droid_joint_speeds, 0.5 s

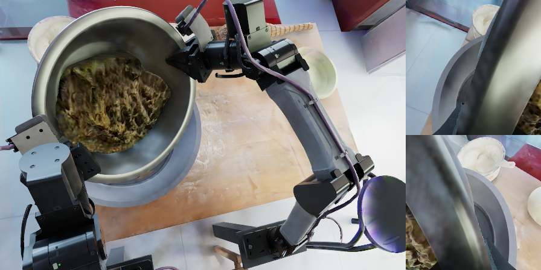R joints 19 119 120 -52 -32 -10, 471 26 280, 35 68 -65, 72 -64 -28, 18. L joints 6 62 66 -47 -4 -17, 309 272 291, 72 13 -68, 34 -92 18, 18. Camera 177 174 860, 18 -29 -94, -20 -95 25

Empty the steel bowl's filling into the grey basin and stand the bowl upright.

[0.06, 0.14, 0.17, -0.08, 0.00, -0.01, 1.00, 0.10, -0.01, -0.04, 0.00, 0.03, 0.01, 1.00]
